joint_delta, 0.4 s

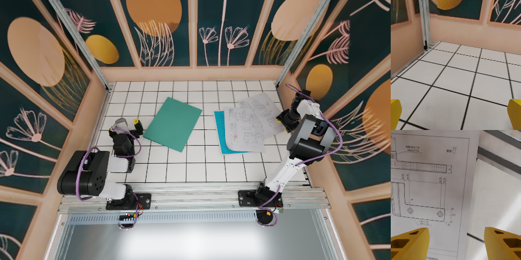R joints -24 112 84 -52 2 37, 363 -492 62, 15 -11 -98, -89 -44 -9, 47. L joints -2 87 11 69 -18 -6, 353 342 124, 96 27 -12, 28 -96 6, 93. Camera -106 -2 845, 50 -1 -87, -2 -100 0

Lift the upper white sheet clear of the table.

R482580606371484528499
